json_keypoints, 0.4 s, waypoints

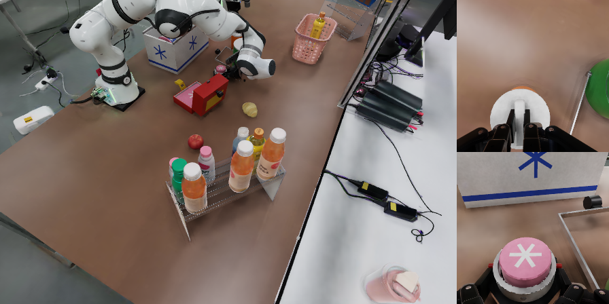R 328 -127 15, -83 15 -54, 18 98 0, 78. L 273 174 117, 23 12 -97, 49 -87 1, 13. Camera 867 -1152 877, -24 54 -81, 88 47 5
{"right": {"points": [427.6, -145.7, 79.3, 319.1, -175.3, 15.0, 337.2, -79.0, 14.7]}, "left": {"points": [245.6, 160.0, 233.3, 281.3, 159.6, 117.6, 265.3, 188.3, 117.2]}}

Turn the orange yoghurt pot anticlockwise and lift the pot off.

{"right": {"points": [427.2, -144.9, 76.7, 322.4, -154.8, 12.1, 333.4, -97.4, 11.9]}, "left": {"points": [246.5, 157.7, 231.9, 280.7, 162.7, 116.5, 270.7, 180.2, 116.1]}}
